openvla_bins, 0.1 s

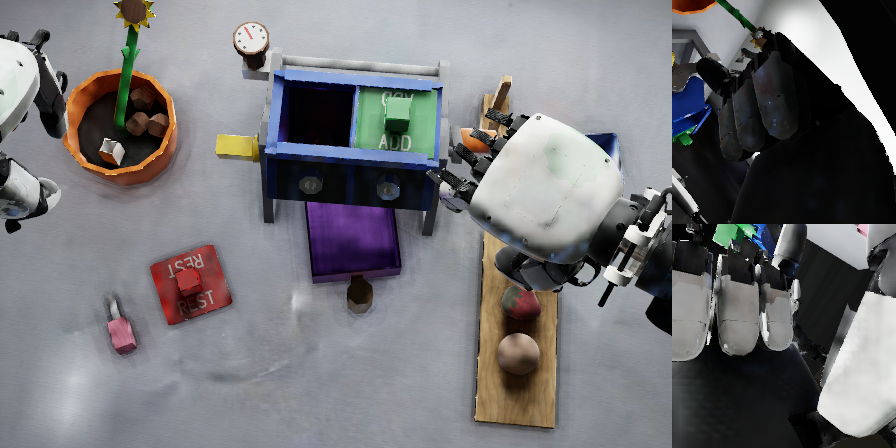R 120 3 762, -56 43 71, 68 72 10, 46, tips 43 109 69, 46 38 76, 27 74 5, 40 74 -9, 51 73 -27. L -230 -53 742, 70 25 67, 9 -96 27, 36, tips 35 -104 70, 35 -42 72, 12 -75 5, 24 -76 -10, 38 -78 -26. Camera 890, 0 -27 -96

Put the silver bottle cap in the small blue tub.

141 126 144 121 138 123 141 128 129 128 128 127 128 128 128 128 128 128 128 128 128 128 128 128 128 128 128 128 115 128 128 128 128 128 128 128 128 128 128 128 128 128 128 128
